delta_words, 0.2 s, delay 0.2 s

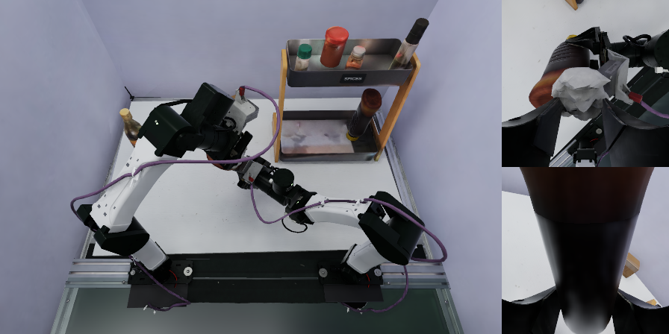R -22 768 463, -76 7 65, 54 -49 68, 54. L -47 601 398, 47 76 45, 69 1 -73, 49. Camera 949, 0 86 51, 100 0 0

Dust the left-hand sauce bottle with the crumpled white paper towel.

R left 3 up 13 away 3 tipaway 2 tipleft 1 close 40 L left 12 down 11 near 10 tipnear 1 cw 1 tipleft 1 close 43
